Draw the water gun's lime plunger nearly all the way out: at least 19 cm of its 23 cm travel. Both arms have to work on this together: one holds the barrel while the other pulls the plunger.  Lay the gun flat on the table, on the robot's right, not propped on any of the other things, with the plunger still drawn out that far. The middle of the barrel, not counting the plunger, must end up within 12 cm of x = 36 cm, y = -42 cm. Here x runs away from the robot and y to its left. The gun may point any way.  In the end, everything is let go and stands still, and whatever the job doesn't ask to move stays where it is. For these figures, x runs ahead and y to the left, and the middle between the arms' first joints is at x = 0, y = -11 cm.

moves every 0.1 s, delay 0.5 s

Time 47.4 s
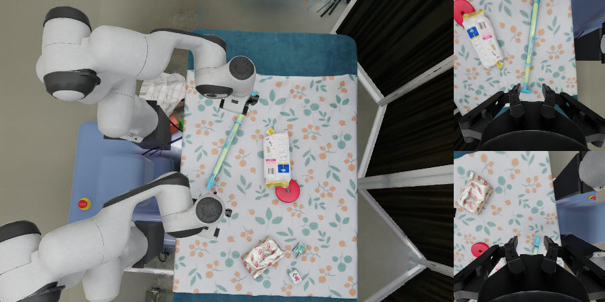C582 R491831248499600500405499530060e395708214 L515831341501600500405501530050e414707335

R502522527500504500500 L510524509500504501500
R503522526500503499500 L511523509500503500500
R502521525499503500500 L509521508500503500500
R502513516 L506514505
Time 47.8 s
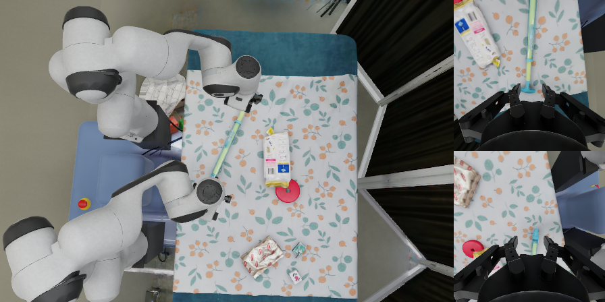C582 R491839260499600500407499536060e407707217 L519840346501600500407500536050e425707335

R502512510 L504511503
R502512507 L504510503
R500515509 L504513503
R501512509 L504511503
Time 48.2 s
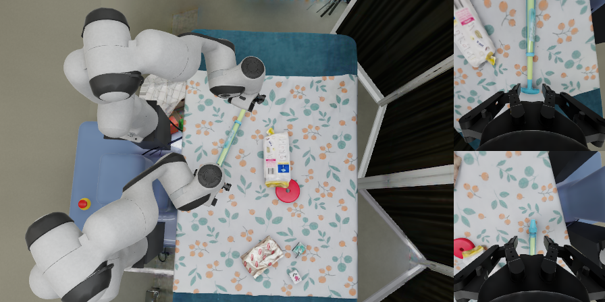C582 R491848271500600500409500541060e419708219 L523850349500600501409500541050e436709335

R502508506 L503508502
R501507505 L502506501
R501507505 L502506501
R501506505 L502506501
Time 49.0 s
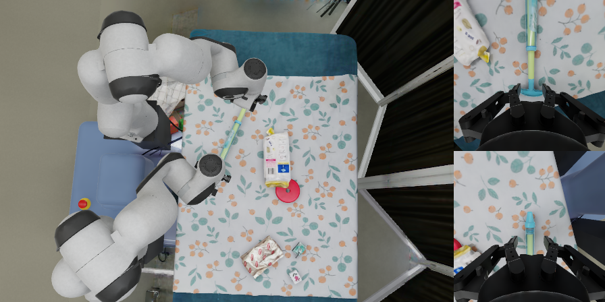C582 R491857277499600500409500541060e433712221 L524857351500600501409500542050e445712335

hold
hold
hold
hold
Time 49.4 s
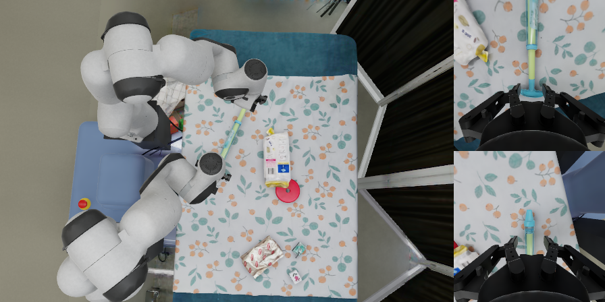C582 R491858278499600500409499541060e436712221 L525859351500600501409499542050e447713335

R501509500 L500509500
R501516500 L500516500
R501520500 L500519500
R502515500 L501514500
R502509501 L501508500
R501505502 L501506500
R500507501 L501507500
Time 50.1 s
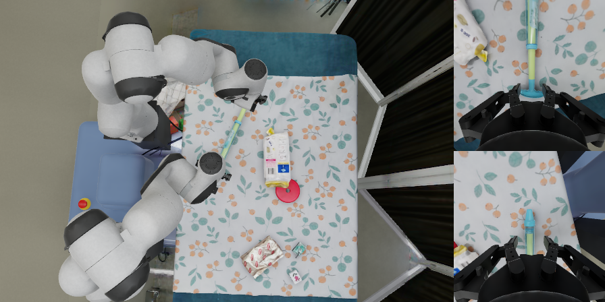C582 R492861278500600499409500541060e438713221 L525862351499600500409499542050e449714335

R501507500 L501507500
R501508500 L501507500500499500500
R501508502 L500507500
R501505501 L501504500
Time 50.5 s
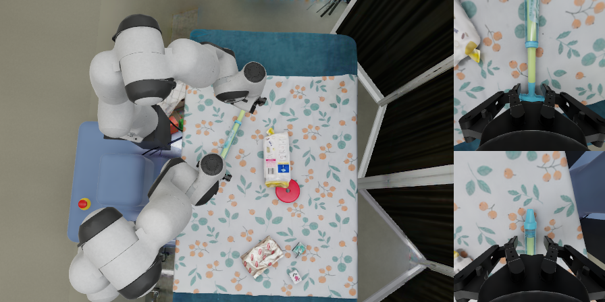C582 R492866278499600499409500541060e444716222 L525866351500600500409499542050e453716335

R500503501501499500460 L501502500500500499460
R500501501501499500460 L501501501500500499460
R500501500500500500460 L500501500500500500460
R499501500500500500460 L499501500500500500461
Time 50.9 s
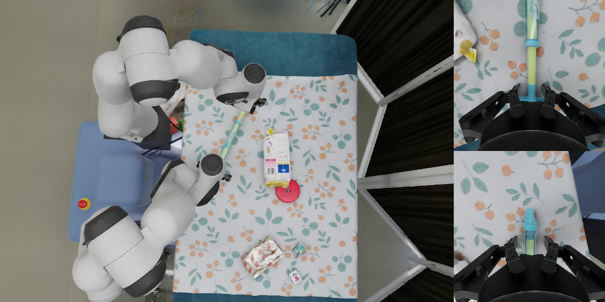C582 R492868277499600499409500541060e446717223 L525869351499600500409499541050e455717335

R500501500500500500461 L500500500500500500470
R500501500500500500470 L500500500500500500479
R500501500500500500472 L500500500500500500482
R500501500500500500472 L500500500500500500482
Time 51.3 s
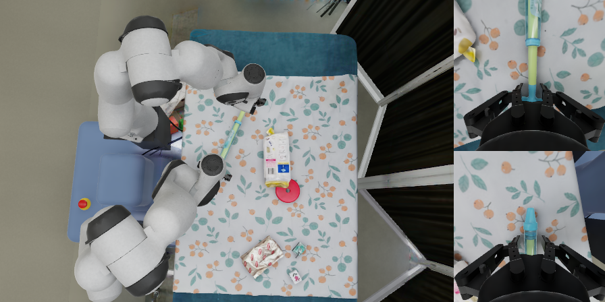C582 R492869278500600500409500541034e447718223 L525869351500600500409500541025e456718335

R500493500500500500472 L500493500500500500482
R500486500 L500485500
R499476500 L502476505
R498473499 L503473511
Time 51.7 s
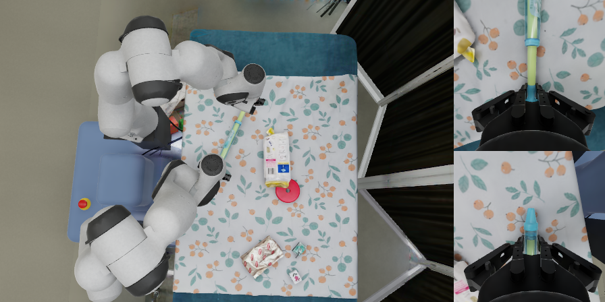C582 R492869278500600500409500541027e445717222 L525869351500600500409500541018e455717335

R498478499 L507478521
R498483497 L511483529
R498490498 L513491533
R498494497 L514495534
R498498497 L515499533
R499499497 L515500534
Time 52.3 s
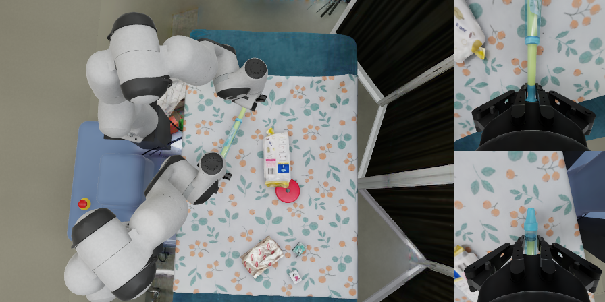C582 R493859278500600500409500541027e438713221 L527859356500600500409500541018e450715336

R499499497 L515500534
R499499498 L515500535
R499499498 L515500533
R499499498 L515500534
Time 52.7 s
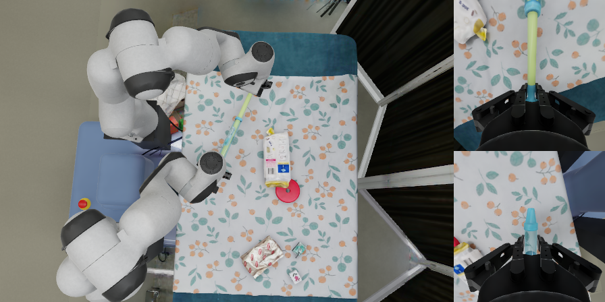C582 R493857278500600500409500541027e435712221 L532857368500600500409500541018e452716339

R499499498 L515500534
L514500532
L509500520
L507499516
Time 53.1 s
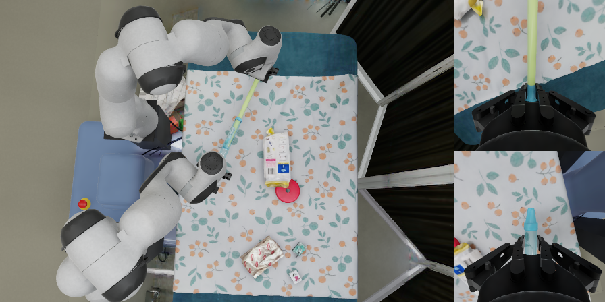C582 R492857278500600500409500541027e435712221 L538857381500600500409500541018e457719343

L506499515
L507499519
L506500516
L505500511
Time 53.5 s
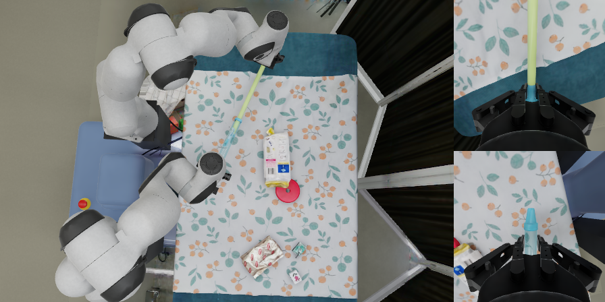C582 R492857278500600500409500541027e434712221 L543857392500600500409500541018e462723346

L504499509
L504499509
L504499509
L504499509
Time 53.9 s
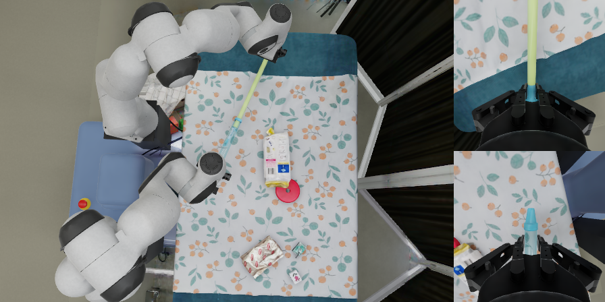C582 R492857278500600500409500541027e434712221 L545857397500600500409500541018e464725348

L503499509
L502500506
L501500503
hold
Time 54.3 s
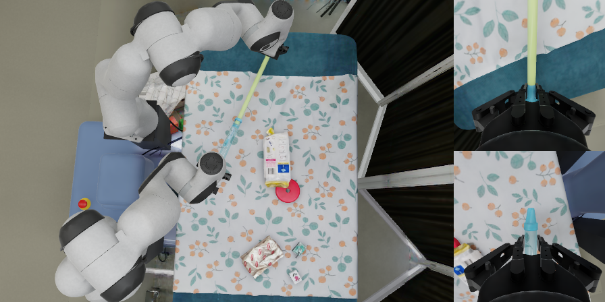C582 R492857278500600500409500541027e434712221 L547857400500600500409500541018e465726349

L501499502
L501499502
L501499502
hold
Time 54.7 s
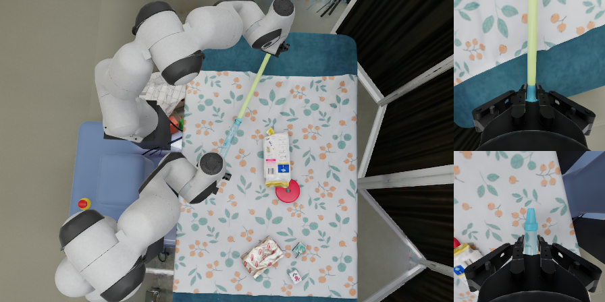C582 R492857278500600500409500541027e434712221 L547857401500600500409500541018e466727350

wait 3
R500501493500499500490 L497500494
R500501485 L495500487500499500490
R500500472500497500490 L490499476500497500490
R500499465500497500490 L487498469500497500490
R499499462500496500490 L486498467500497499490
R499500464500497500490 L486499468501497499490
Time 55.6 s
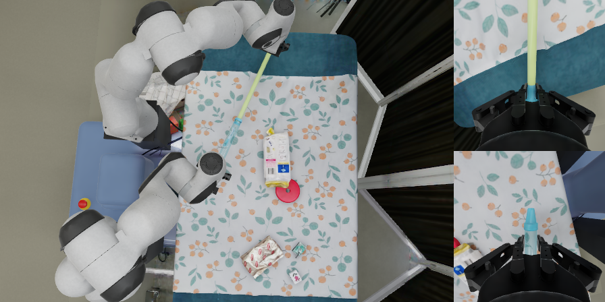C582 R492857277500600500409500541027e433712220 L547857402500600500409500541018e465726349

R499500465500497500490 L486499469501497500490
R500499464501497500490 L487498468500497500490
R500499464501496499490 L486498468500497500490
R500499464500496499490 L485499468500496499490
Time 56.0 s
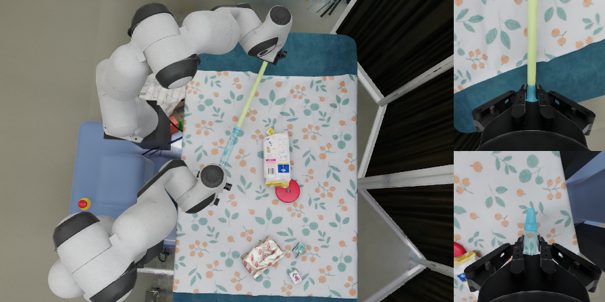C582 R492857264499600500407500538027e429710219 L543857391499600499407500537018e462723346

R500500464500497499490 L485500468501497499490
R501499464500497500490 L486500467500497500490
R501499464500497500490 L487499467500497500490
R501499465500496500490 L486499468500497500490
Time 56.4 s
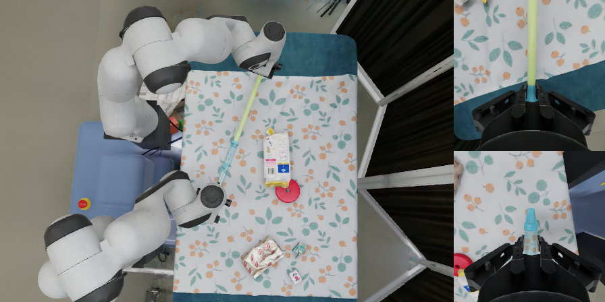C582 R492857250499600500406499534027e424709217 L538857378499600500406499534018e457719342

R500499464500497500490 L485499467500497499490
R500499464500497499490 L486499467500497499490
R501499464500497499490 L486499467500497499490
R501500465500496500490 L485499467501497500490
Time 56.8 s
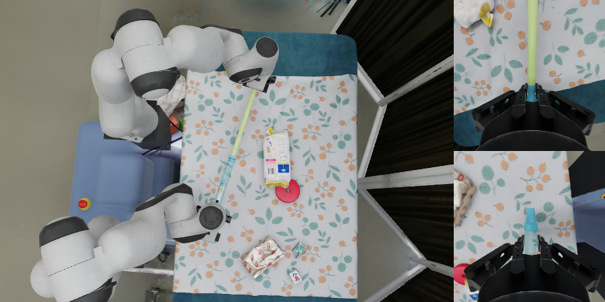C582 R492857235500600500405500530027e420708215 L533857365499600500405500530018e452716338

R502499464500496500490 L485499467501496500490
R501499463500496500490 L485499466500496500490
R500499464500497500490 L485500466500497500490
R500499465500497499490 L485500467500497500490
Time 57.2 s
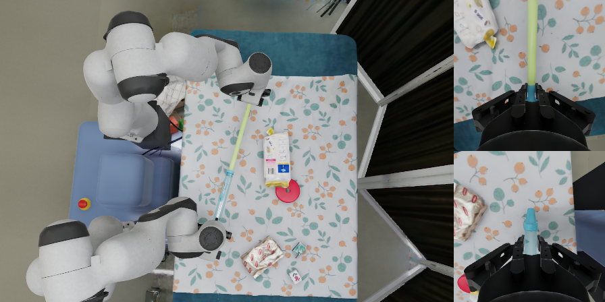C582 R492857220500600500403500526027e418707212 L527857352500600500403500526018e447713335

R501499464500496499490 L485499466500497499490
R502499464499496499490 L484500466500496499490
R502499464499496500490 L484500466500496500490
R502502465500497500490 L486501466500497500490
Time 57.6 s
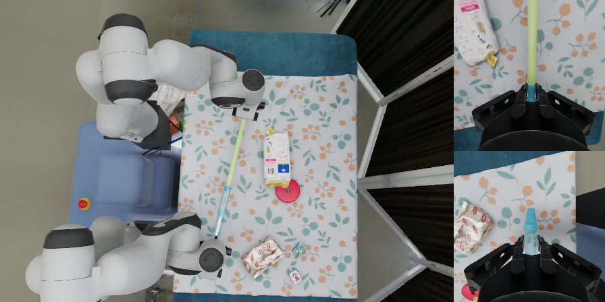C582 R492857205499600500402499522027e418707210 L522857338499600500402499522018e442711332

R502504465500497500490 L486502466500497500490
R502505467500496500490 L485504468500497500490
R502503480 L490503480
R503509490 L494509489500499500484
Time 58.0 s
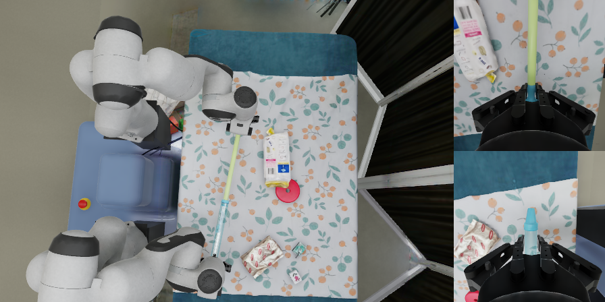C582 R492857189500600500401500517027e420707206 L515857323500600500401500517018e438710330

R502514496 L496515495500499500484
R502518493 L495519492500499500484
R502514492 L496515491
R503508494 L497509493
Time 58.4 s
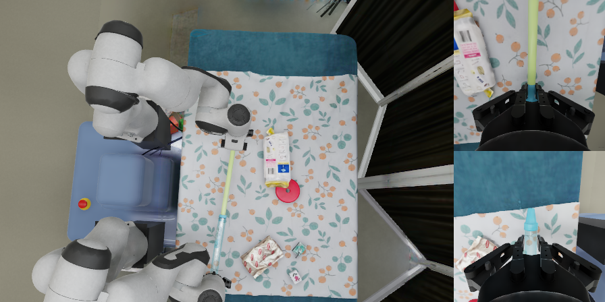C582 R491858178500600500401500514027e424708202 L511859313500600500401500514016e438710327

R502506496 L497508495
R502507496500499500490 L496508495
R502507495 L496508494
R503506497 L497507496
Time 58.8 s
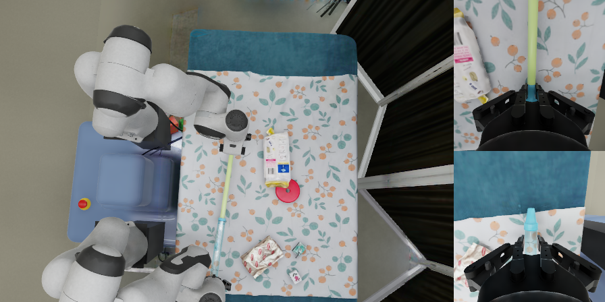C582 R491864176499600500401499514027e430710199 L510865311500600500401500513016e443712326

R502506499 L499507498
R502505500 L499505499
R502502500 L499503499
R502500500 L498500499
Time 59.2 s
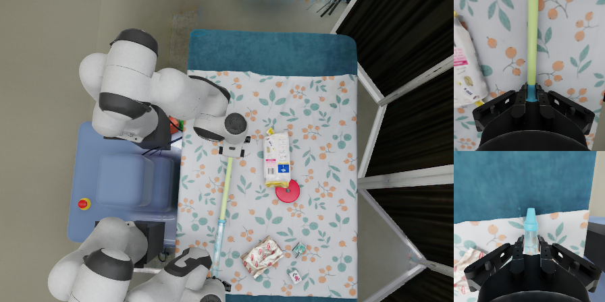C582 R491867174499600501401499513027e434711197 L510868309499600500401499513016e446713324

L498500499
L498500499
L498500499
L498500499
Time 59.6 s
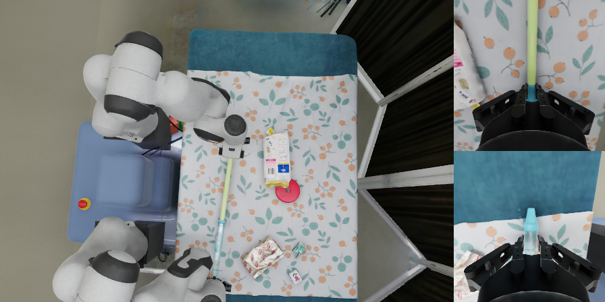C582 R492869174499600500401499513028e436712196 L510869309500600500401500513016e448714324

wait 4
R501501501500500499532 L499500499500500500534
R500501501500500500532 L500501499500500500534
R500501501500500500532 L500500500500500500534
R499499499500501500524 L501500501500499500526
R500488498500500500516 L501490502500499500518
R499479499500500500507 L500480501500500500509
R498461500 L499461501
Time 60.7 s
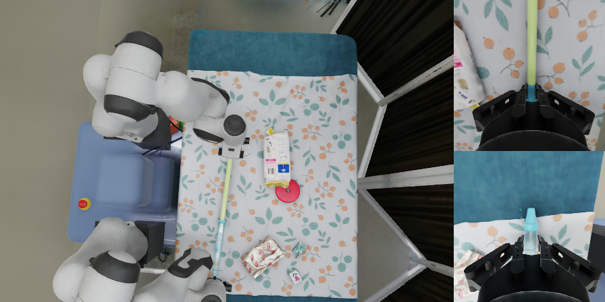C582 R492869174500600500401500512040e436712196 L509870309500600500401500513028e448714324

R497450501 L498450501
R498448501 L499449502
R498454501 L499454502
R498478500 L499478502
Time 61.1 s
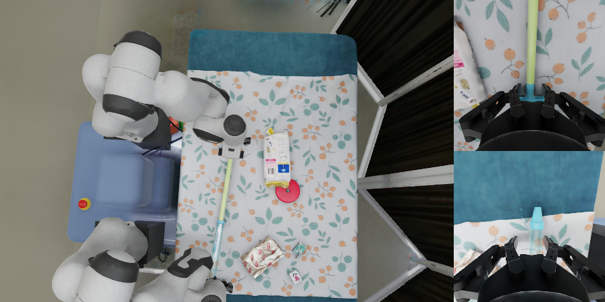C582 R493865174500600500401500512060e430711199 L510866309500600500401500513050e442712325

R499495500 L500495501
R499504500 L500505501
R500502499 L501503501
hold
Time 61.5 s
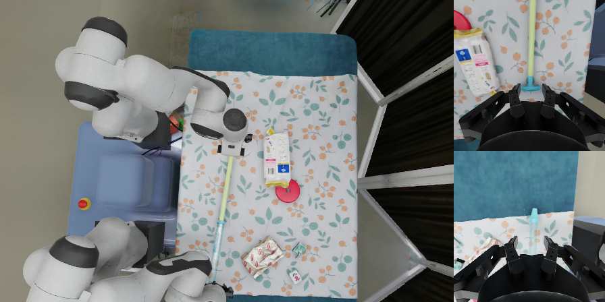C582 R492845174501600500401500512060e413707205 L509846309500600499401500513050e426707330

hold
hold
hold
hold
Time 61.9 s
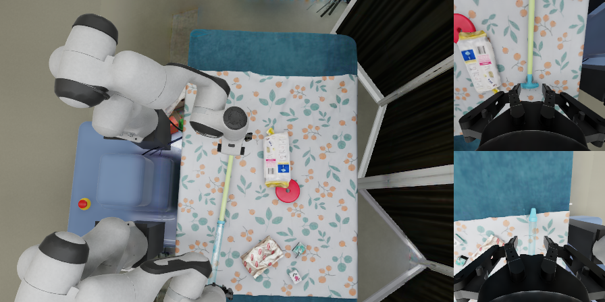C582 R492844174500600501401500512060e409707207 L509845309500600500401500513050e422707331

hold
hold
hold
hold
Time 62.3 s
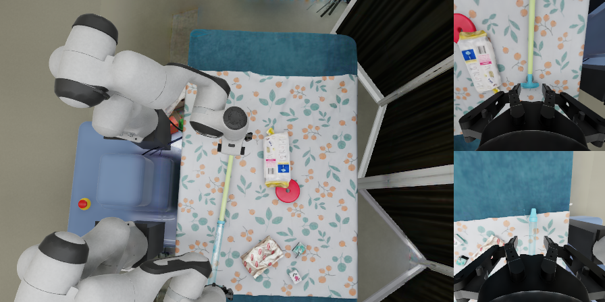C582 R492844174500600500401500512060e409707207 L509844309500600500401500513050e422707331

hold
hold
hold
hold
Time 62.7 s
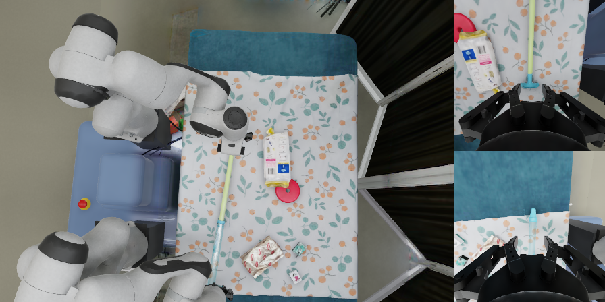C582 R492844174500600500401500512060e409707207 L509844309500600500401500513050e422707331

hold
hold
hold
hold
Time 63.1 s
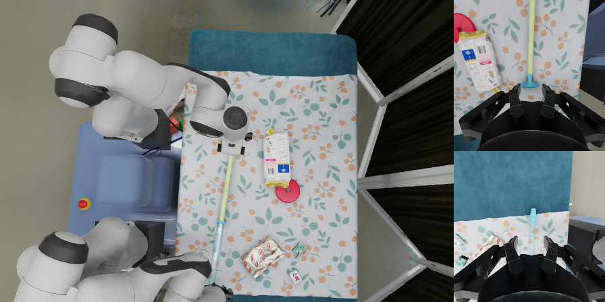C582 R492844174500600500401500512060e409707207 L509844309500600500401500513050e422707331

done
